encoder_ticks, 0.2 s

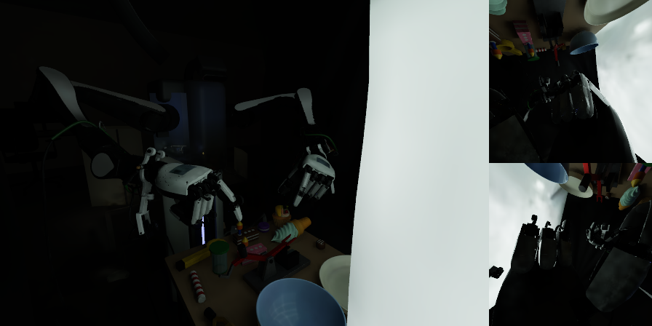R joints -33 -35 49 -14 32 -36, 426 -158 179, -10 85 -51, -89 -31 -33, 95, tips 44 135 63, 44 13 75, 27 74 -2, 39 71 -18, 48 69 -36. L joints 34 -44 55 28 -33 4, 396 87 157, -29 -84 -45, 89 -41 18, 100, tips 27 -143 61, 33 -14 75, 25 -74 9, 40 -72 -4, 57 -69 -15. Camera 821 -345 411, -81 53 -25, 55 84 0
1673,1647,2607,1887,2417,1640,95,44,135,63,44,13,75,27,74,-2,39,71,-18,48,69,-36,2440,1543,2677,2371,1672,2098,100,27,-143,61,33,-14,75,25,-74,9,40,-72,-4,57,-69,-15

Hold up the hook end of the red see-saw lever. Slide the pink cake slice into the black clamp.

1817,1617,2608,1800,2185,1686,53,47,118,64,48,25,73,27,74,-2,39,71,-18,48,69,-36,2332,1524,2634,2475,1887,2049,98,27,-143,61,33,-14,75,25,-74,9,40,-72,-4,57,-69,-15
